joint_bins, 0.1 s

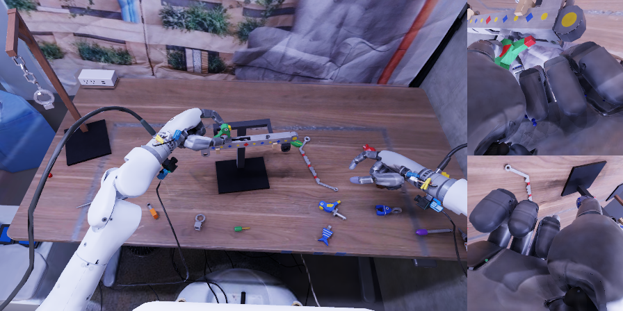R joints -74 -49 19 -103 8 7 45, 484 -290 184, -3 75 -66, -95 17 24, 38, tips -52 -140 241, -48 -186 240, -19 -135 143, 4 -133 146, 21 -137 140. L joints 60 29 10 -133 23 24 -26, 524 61 281, 15 -69 -71, 97 22 -1, 11, tips -75 156 213, -77 177 215, -35 141 113, -14 141 110, 7 145 107. Camera 30 10 881, 58 4 -81, 6 -100 0

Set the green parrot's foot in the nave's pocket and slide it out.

128 128 128 128 128 128 128 108 128 128 128 128 128 128 128 128 128 128 128 128 128 128 128 129 129 126 128 127 127 127 0 128 128 128 128 128 128 128 128 128 128 128 128 128 128 128
